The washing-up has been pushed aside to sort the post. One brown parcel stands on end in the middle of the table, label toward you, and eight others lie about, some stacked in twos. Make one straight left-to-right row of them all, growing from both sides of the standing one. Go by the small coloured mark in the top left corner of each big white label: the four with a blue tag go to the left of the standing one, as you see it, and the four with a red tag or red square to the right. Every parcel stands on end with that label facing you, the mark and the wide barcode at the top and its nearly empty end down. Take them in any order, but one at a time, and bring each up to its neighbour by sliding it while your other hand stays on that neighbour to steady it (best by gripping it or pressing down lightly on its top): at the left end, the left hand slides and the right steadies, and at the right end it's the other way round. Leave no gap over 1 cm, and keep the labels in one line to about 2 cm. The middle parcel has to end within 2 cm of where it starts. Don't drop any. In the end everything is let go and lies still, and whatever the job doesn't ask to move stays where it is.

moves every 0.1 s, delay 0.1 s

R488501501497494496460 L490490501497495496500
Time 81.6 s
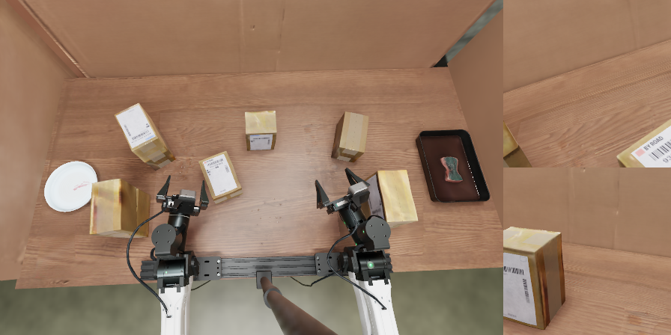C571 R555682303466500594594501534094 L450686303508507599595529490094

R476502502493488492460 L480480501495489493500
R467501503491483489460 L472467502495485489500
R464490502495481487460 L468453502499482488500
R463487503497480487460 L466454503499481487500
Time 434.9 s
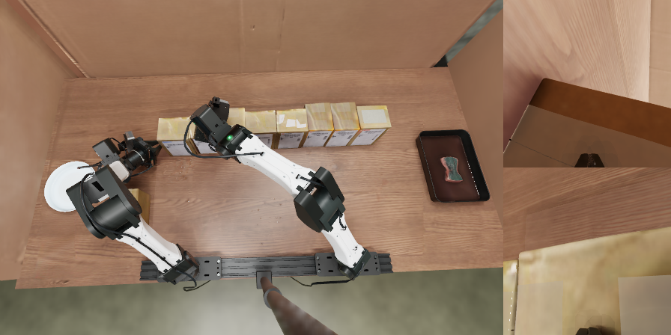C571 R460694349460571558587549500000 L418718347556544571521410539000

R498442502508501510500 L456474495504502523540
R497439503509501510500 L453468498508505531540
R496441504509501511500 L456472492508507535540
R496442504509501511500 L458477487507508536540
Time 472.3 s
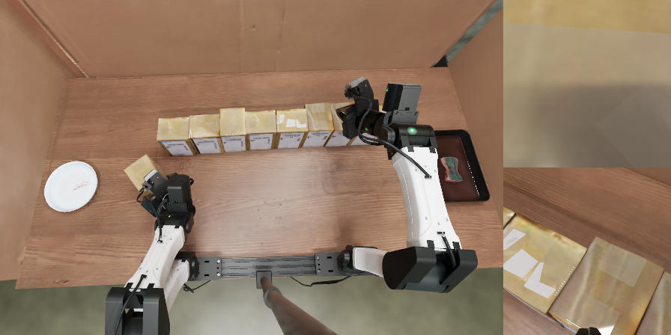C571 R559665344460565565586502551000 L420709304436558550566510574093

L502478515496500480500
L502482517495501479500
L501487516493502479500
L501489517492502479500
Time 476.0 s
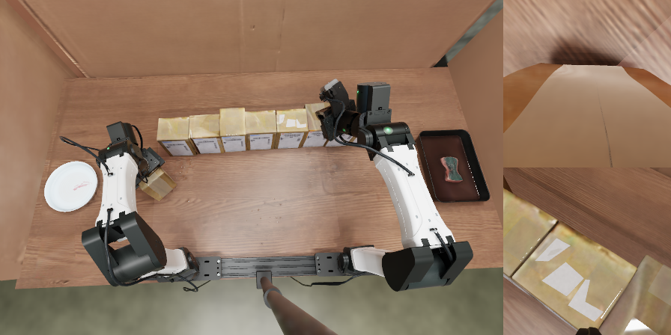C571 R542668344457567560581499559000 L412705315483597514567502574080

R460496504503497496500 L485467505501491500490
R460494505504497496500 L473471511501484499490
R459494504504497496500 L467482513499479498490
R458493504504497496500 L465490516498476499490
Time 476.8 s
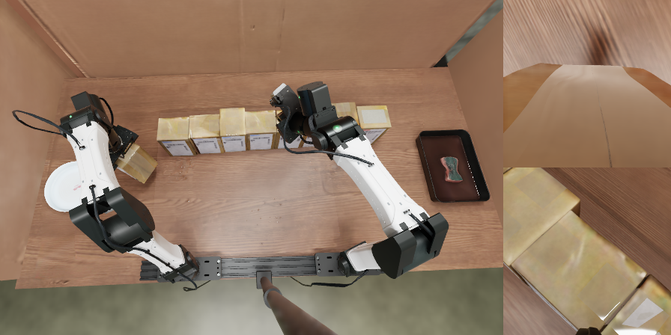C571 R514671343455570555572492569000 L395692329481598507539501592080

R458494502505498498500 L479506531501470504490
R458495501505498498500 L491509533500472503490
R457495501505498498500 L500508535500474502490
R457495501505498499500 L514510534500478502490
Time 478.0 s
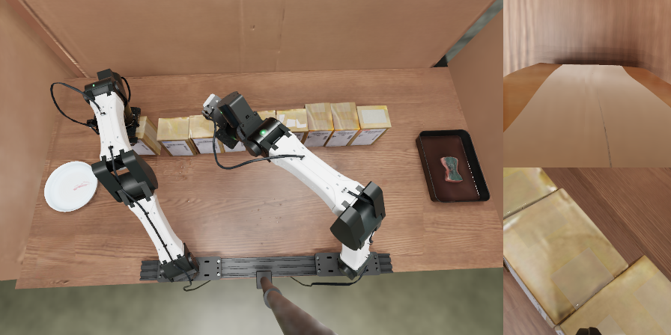C571 R473675342452568555560480578000 L395707350480598498496501600080

R455495496508498500500 L502496493498499503490
R456497496508498500500 L502493494499499503490
R458498495508498500500 L502493495499499503490
R470496497506499501500 L502493495499499503490
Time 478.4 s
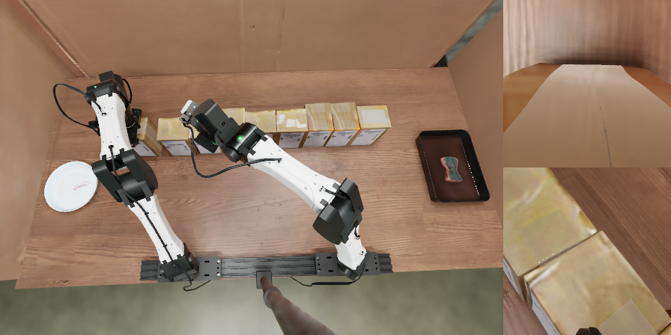C571 R459676340450566556556475579000 L395708350480598497496502600080

R474496498506499501500 L502492495499499503490
R476495499506500501500 L502492495499499503490
R475496498506499501500 L502492497
R477498496505499500500 L502493499
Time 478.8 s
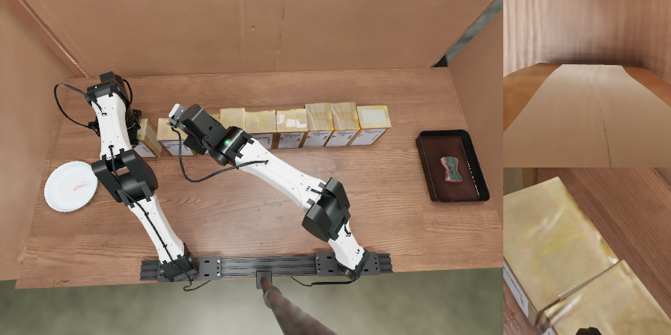C571 R452678340449564558555473579000 L395708349478598496495503600080

R483497497504499500500 L502495499
R487496499504500501500 L501498499
R488497499504500501500
R486498499504500501500
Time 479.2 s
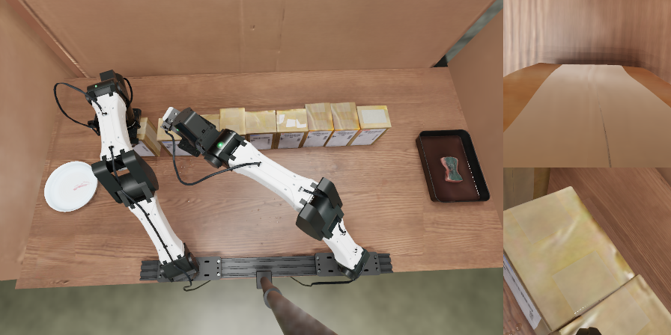C571 R449679340449563558555472579000 L396706348477597497495502600080

R485500498503499500500
R485500498503499500500
R486499498504499500500
R489497497504499500500
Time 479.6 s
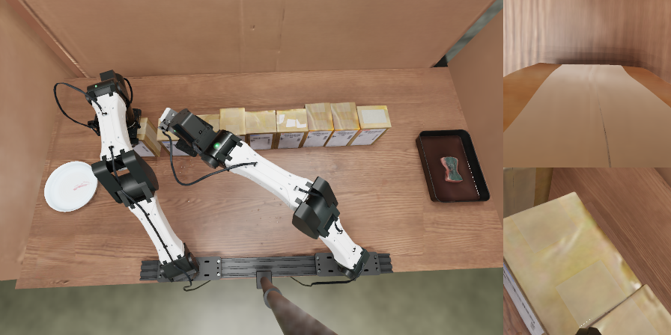C571 R447681341449563559554471579000 L396706348477597496495503600080

R490495497503499501500
R491494497503500501500
R492494498503500501500
R492494498503500501500
R492494497
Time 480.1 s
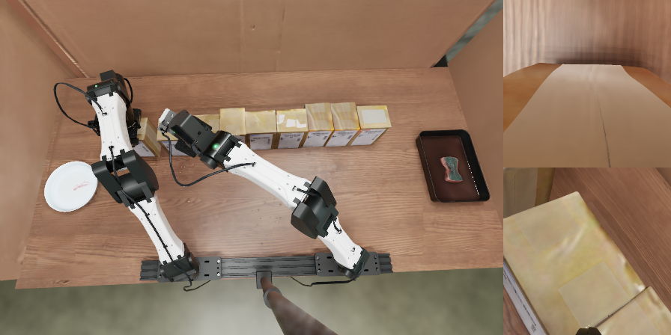C571 R446681341448562559554470578000 L396706348477597496495503600080

R493495497
R496497498
hold
hold
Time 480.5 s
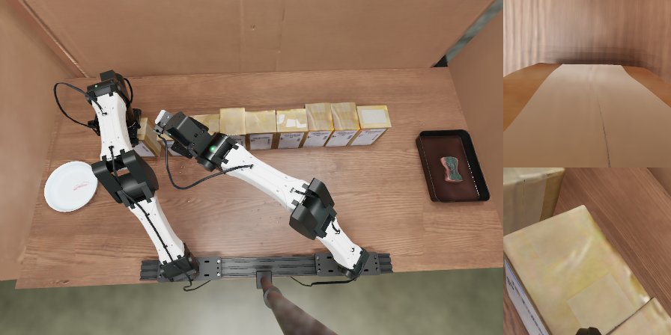C571 R444680340448561560554469578000 L396706348477597496495503600080

hold
hold
R494506506 L499501508501500500490
R488512510 L498502515502500501490
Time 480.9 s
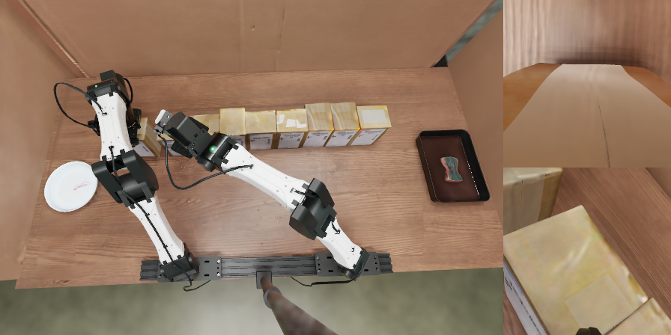C571 R443679340448560561555469578000 L396705348477597497495502600080

R485518513 L498508514
R486522512 L500520505
R489519510 L500523497496499498490
R492514509 L501522492495499498490
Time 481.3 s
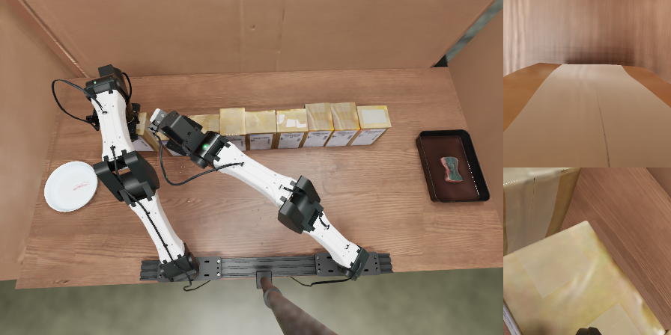C571 R437686344448560560554469578000 L395703352476597501496498600080

R497512506 L501520492494499498515
R501514503 L500515494496499498515
R503511502 L487507498499499499510
R506513500498500497500 L475502500500499500500
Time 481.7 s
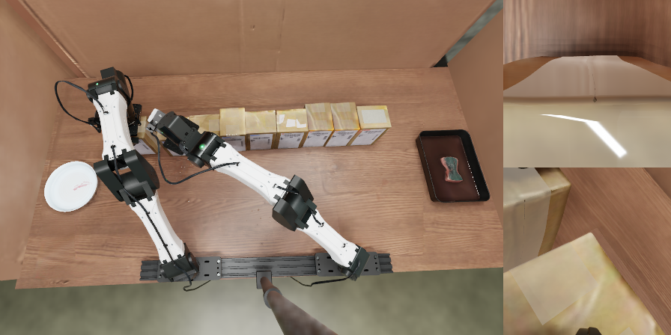C571 R435689346447559561555469578000 L396705351476597499496500600093

R506506500 L468499500
R506504500 L462503496
R506504500 L462507494499500500500
R506504500 L464508495501501501500
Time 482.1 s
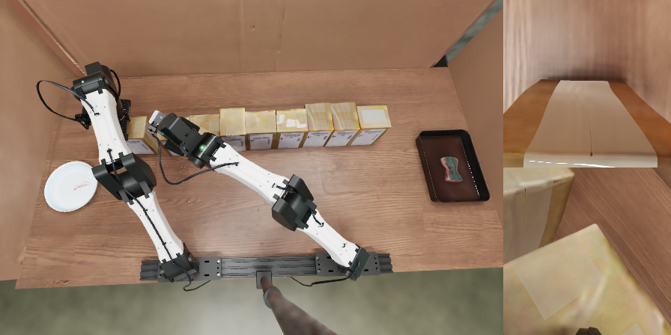C571 R435690346447560561554469578000 L386699352474597502494496600093

R504502499 L466505495502501502500
R503498499 L465501495503501502500
R502495499 L465501495506505499500
R501493499 L465502496510509495500
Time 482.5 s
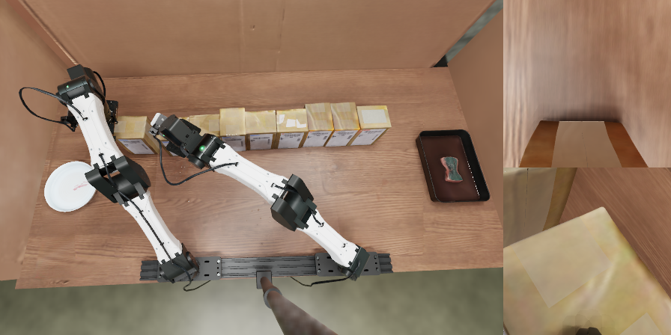C571 R436693345449561560554469578000 L376698352471595508495490599093

R501496499 L479508491511514490460
R500500499 L492507488514518488460
R501505499 L505504490515522488460
R502508498 L512504492515524487460
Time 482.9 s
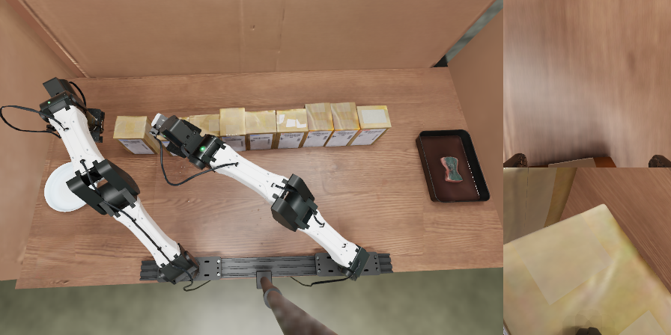C571 R436693345448560560554469578000 L369701350480595524505476597042

R503511497 L510507497513526486460
R504515496 L507510502511526485477
R504515496 L503512506511526484500
R504514497498500497500 L501516511511526483500
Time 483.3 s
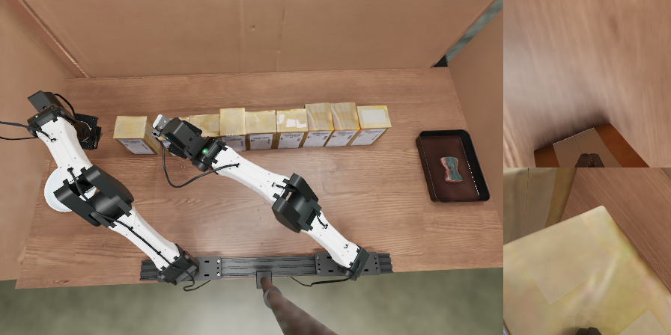C571 R436693345446558561555469578000 L370700349498593537522464591000

R503514497497500497500 L504524510512526483500
R503514498497500497500 L507527507515525483500
R502514498497500497500 L512524502518523485500
R502514498498500497500 L514519500520522486500
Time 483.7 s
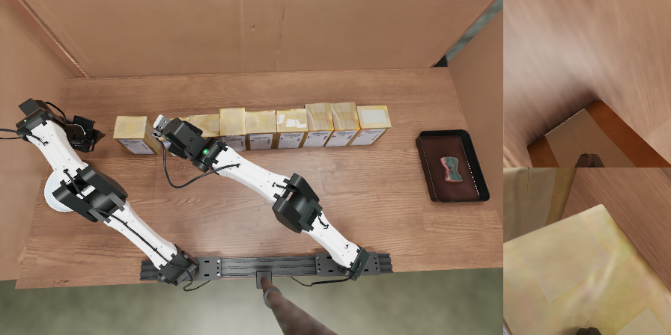C571 R437693345446558561555469578000 L371705350521587545536451580000

R502513498498500498500 L517520497520522485500
R502513498498500498500 L517517497520522485500
R502513498498500498500 L516523498519522483500
R501512498498500498500 L513528501519522482500
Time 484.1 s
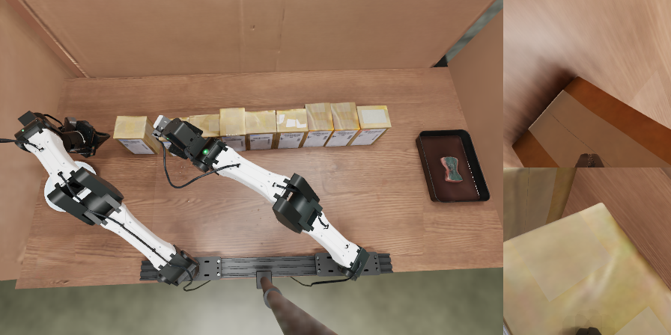C571 R437693345446558561555469578000 L377708349542576550542435563000

R501512499498500498500 L516520506520518485500
R501512499 L521510509522515489500
R501511499 L525500508518509493500
R501511499 L529500505512505494500
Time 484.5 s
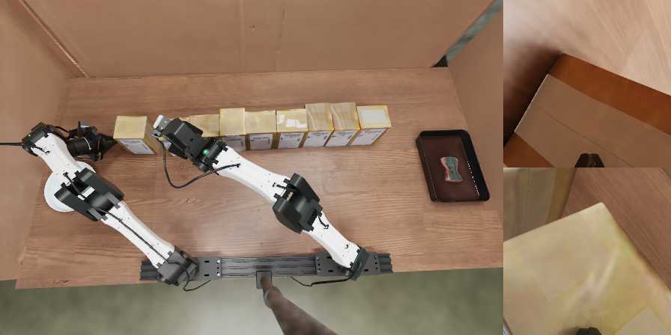C571 R437693345446558561555469578000 L381715350558563552543422546000

R501511499 L522494502507503495500
R501511499 L521483504506502496500
R501511499 L519483505507501497500
R501511499 L517487503506500497500
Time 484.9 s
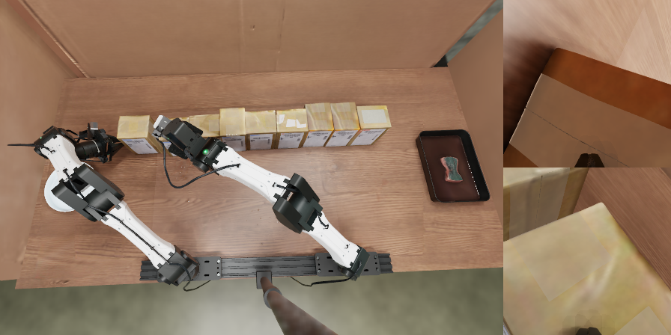C571 R437693345446558561555469578000 L387716350559561552544421543000

R501511499 L518489502504500495500
R501511499 L516491501503499495500
R501511499 L516491502503499495500
R501511500 L514491502503499495500
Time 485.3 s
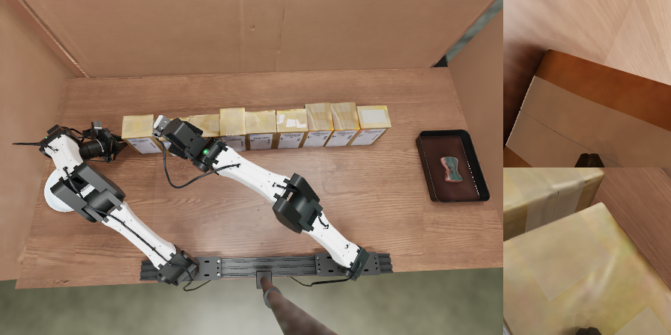C571 R437693345446558561555469578000 L390716350559561553544421542000

R501511500 L513490502503500495500
R501511499 L511491501503500495500
R501511499 L510491501503500496500
R501511499 L510491501503500496500
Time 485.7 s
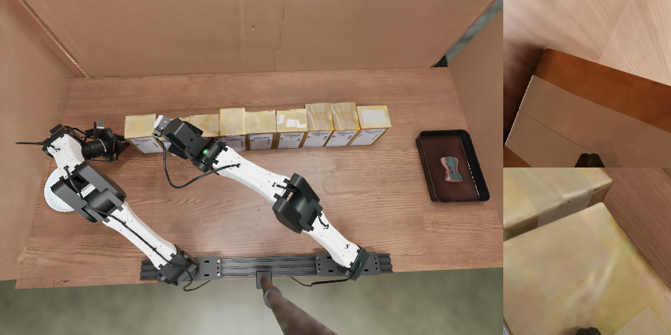C571 R437693345446558561555469578000 L392716350560561552543421543000

R501511499 L509493501503500497500
R501511499 L507494500502500498500
R501511499 L506494500502500498500
R501511500 L505494500502500498500
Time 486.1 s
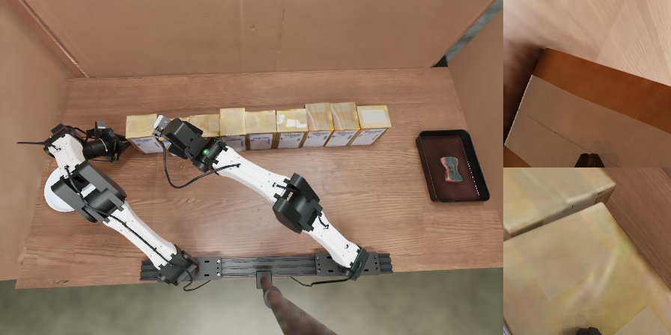C571 R437693345446558561555469578000 L392716350560561552543421543000

R501511499 L505494500502500498500
R501511499 L505494500502500498500
R501511499 L505494500502500498500
R501511499 L504495500502500498500
R501511499 L503496501502500498500
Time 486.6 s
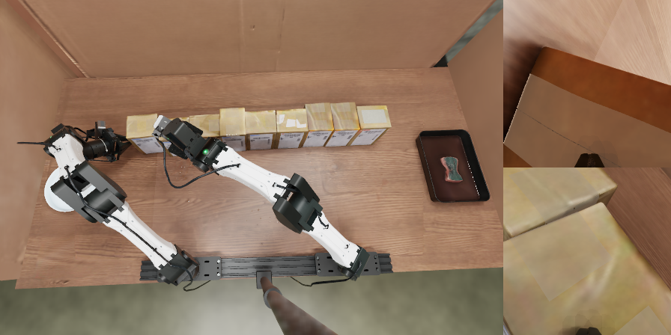C571 R437693345446558561555469578000 L393715350560561553543421542000

R501511500 L503497501502500497500
R501511499 L503497501502500497500
R501511499 L502497501
R501511499 L502498501
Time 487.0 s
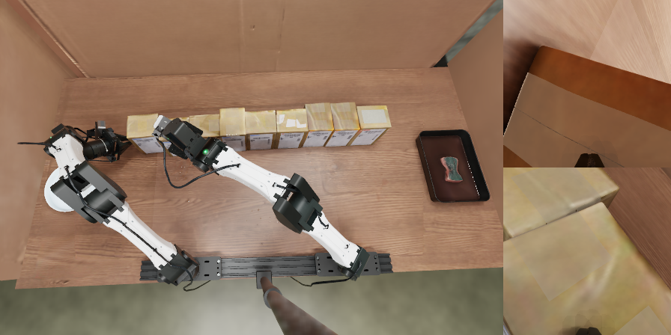C571 R437693345446558561555469578000 L393715350560559553542420542000

R501511499 L501498500
R501511499
R501511500
R501510500
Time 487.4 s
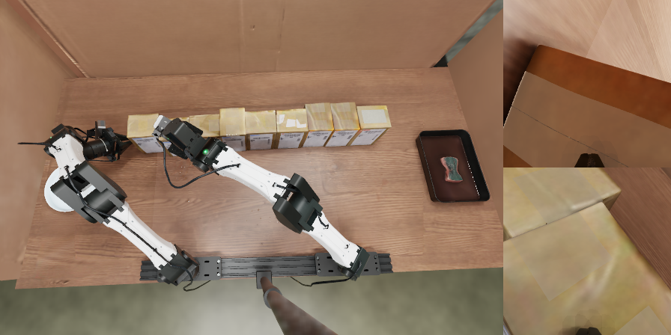C571 R437693345446558561555469578000 L394714350561558554542419541000

R501510500
R501510499 L494500497500498500500
R501510499 L487500494500496501500
R501511499 L482500490499495500500
R501511499 L479500488499494500500
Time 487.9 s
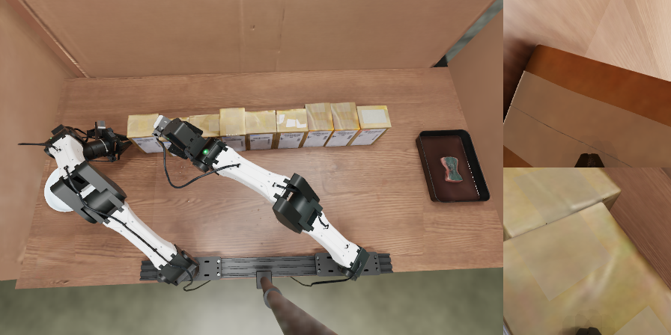C571 R437693345446558561555469578000 L393714350561557555540418540000

R501511499 L470491488496492502500
R501511499 L465482487493490504500
R501511500 L465471491489486507540
R501511500 L466468492485483510540
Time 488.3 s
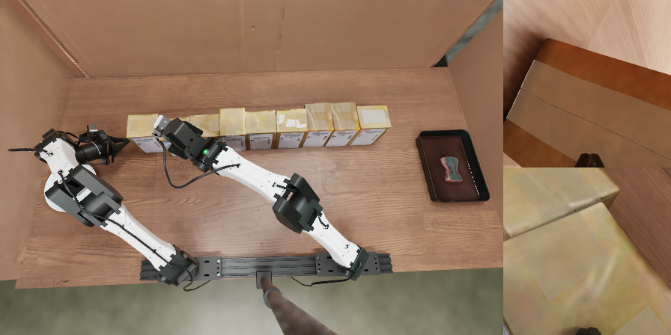C571 R437693345446558561555469578000 L388709347558557558535418546017

R501510500 L473466491481480510540
R501511499 L475466491480478510540
R501511499 L482469491478477511540
R501511499 L487472491477477511525
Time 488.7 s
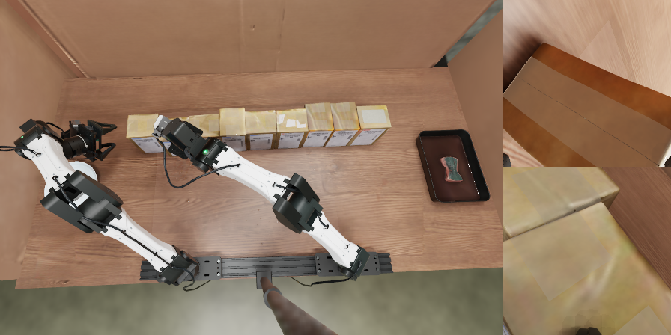C571 R437693345446558561555469578000 L383696345544569557530428563084

R502511499 L497475491476477512510
R501511499 L503476493476478514500
R501511499 L509478493476477514500
R501511500 L512481494476476514500
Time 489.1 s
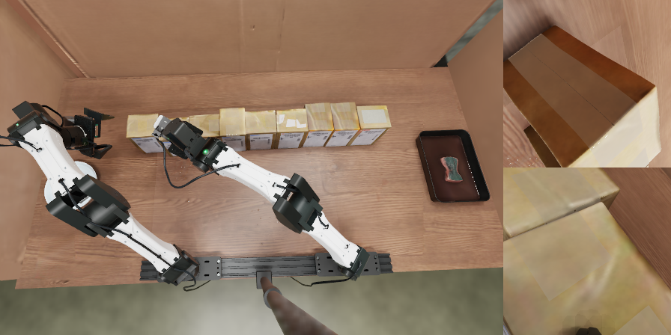C571 R437693345446558561555469578000 L390686344531583547522446581093

R501511500 L512482496477475514500
R501510499 L512482499479475514500
R501511499 L510484502481475515500
R501510500 L506487503483476515500
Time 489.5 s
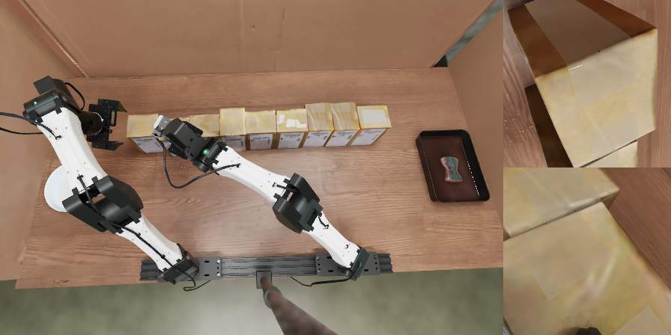C571 R437694345446558561555469578000 L403679344519593532512465593093

R501511499 L499494503486479513500
R501510499 L491512506488482512500
R501510499 L487527507488485510500
R501511500 L487531507488488509500
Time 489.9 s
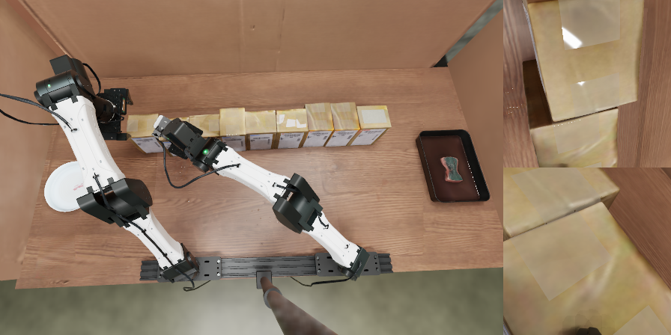C571 R437693345446558561555469578000 L409673345509596528501472596093

R501511500 L487529506490490508500
R501511499 L485529505491492507500
R501511499 L483529504492494507500
R501511499 L482530503492495506500
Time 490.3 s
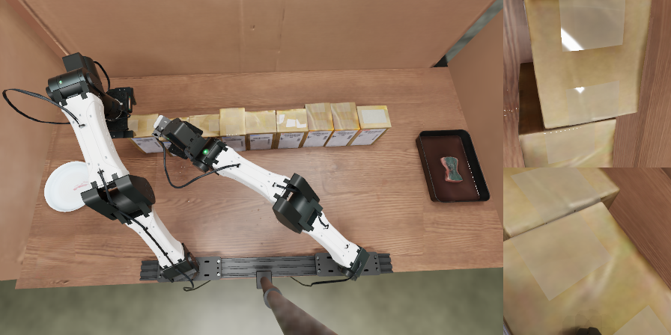C571 R437694345446558561555469578000 L410676347506596526497474597093

R501511499 L484530503492496506500
R501511499 L484529503492496506500
R501511500 L485527502492496506500
R501510500 L485525502493497506500
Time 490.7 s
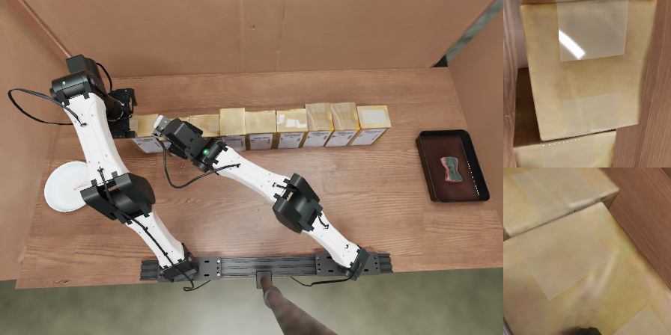C571 R437694345446558561555469578000 L410678348506597525496475597093

R501510500 L485524501493497506500
R501510499 L485523500493497506500
R501510499 L485520500493497506500
R501511499 L485519500493497506500
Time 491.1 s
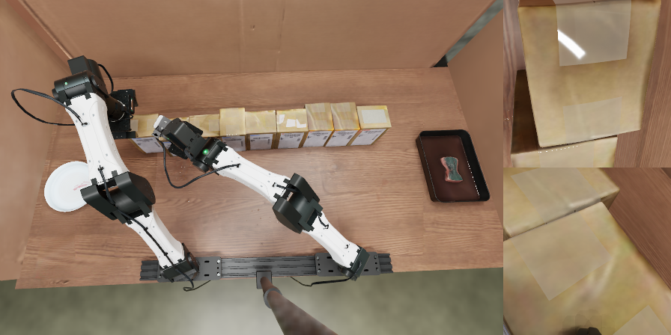C571 R437694345446558561555469578000 L409680348506597524496476597093

R501511499 L486517500494497506500
R501511499 L489510500496498505500
R501511499 L492502500498498504500
R501511500 L495499500
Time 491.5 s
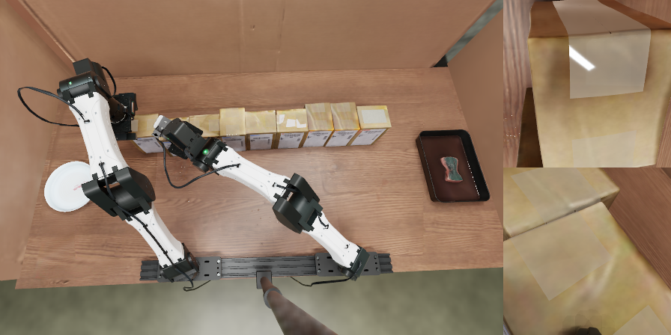C571 R437694345446558561555469578000 L407685348502598519495481598093

R501511500 L498498501
R501511499 L500498500
R501510499 L501498500
R501511499
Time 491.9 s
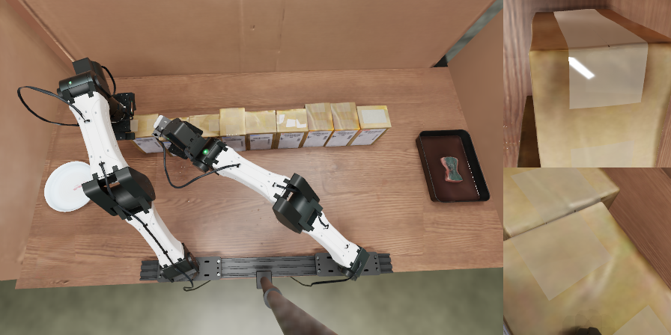C571 R437694345446558561555469578000 L406685348500598519494481598093

R501510500
R501511500
R501510500
R501510499
R501511499 L501502502503500501500
R501511499 L502505503505500502500
R501511499 L504507499505500503500
R501511499 L505497494504500502500
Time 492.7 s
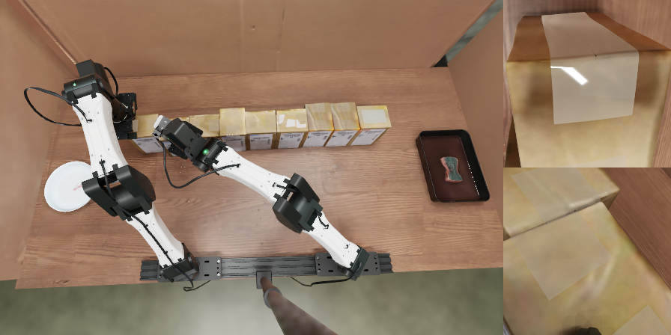C571 R437694345446558561555469578000 L406690351499598521495479598093

R501511499 L503490494506499503500
R501510500 L501491497507499504500
R501510500 L501495496507499504500
R501510499 L502498496505499504500
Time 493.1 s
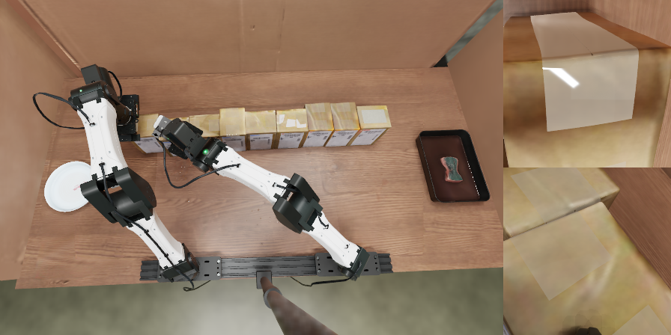C571 R437694345446558561555469578000 L406690352497596527495473596093

R501510499 L502499494503499503500
R501511499 L501498494501499502500
R501511499 L500498494
R501511499 L499499495500500501500
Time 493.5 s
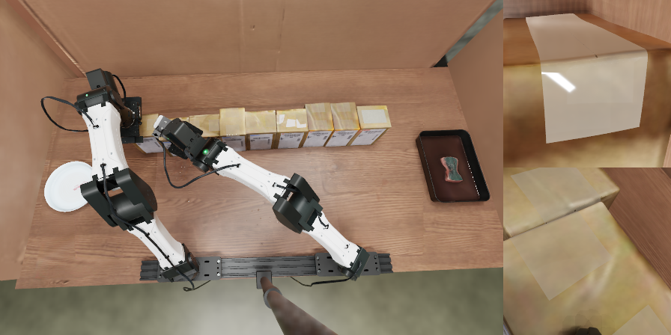C571 R437694345446558561555469578000 L407693352495596528495472596093

R501511499 L500502496
R501510500 L500503496499500500500
R501511500 L499506496
R501510500 L499508497498500500500
R501510500 L499508496
R501510499 L499508496
R501510499 L499508496
R501511499 L499508496
R501511499 L499508496
R501511499 L499508497
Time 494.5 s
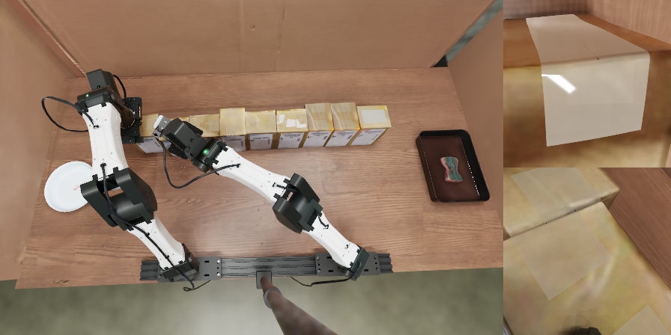C571 R437694345446558561555469578000 L407694351496596527495472596093

R502511499 L499505498
R501511500 L499503499
R501511499 L499502499
R501511499 L499502499
